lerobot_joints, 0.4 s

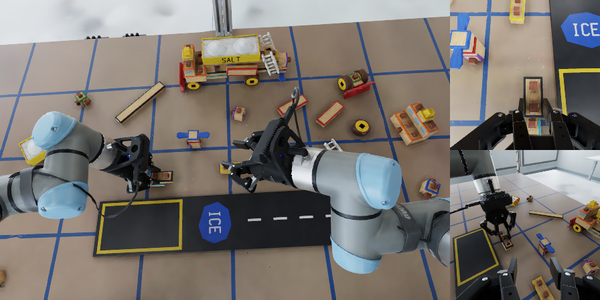R joints 95 -88 138 -182 -48 -38, 440 -17 216, 41 71 -57, 87 -50 0, 51. L joints -82 -100 -127 -46 68 99, 456 203 52, -1 -38 -93, -100 1 0, 31. Camera 197 -27 807, 40 4 -92, -3 -100 -6
{"right_j1.pos": 95.3, "right_j2.pos": -88.2, "right_j3.pos": 138.4, "right_j4.pos": -181.5, "right_j5.pos": -47.6, "right_j6.pos": -38.4, "right_grip.pos": 58, "left_j1.pos": -81.8, "left_j2.pos": -100.3, "left_j3.pos": -127.1, "left_j4.pos": -45.9, "left_j5.pos": 68.5, "left_j6.pos": 98.7, "left_grip.pos": 35}

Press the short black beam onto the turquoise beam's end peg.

{"right_j1.pos": 95.3, "right_j2.pos": -88.2, "right_j3.pos": 138.4, "right_j4.pos": -181.5, "right_j5.pos": -47.6, "right_j6.pos": -38.4, "right_grip.pos": 58, "left_j1.pos": -81.7, "left_j2.pos": -100.5, "left_j3.pos": -127.6, "left_j4.pos": -44.8, "left_j5.pos": 67.9, "left_j6.pos": 98.9, "left_grip.pos": 0}
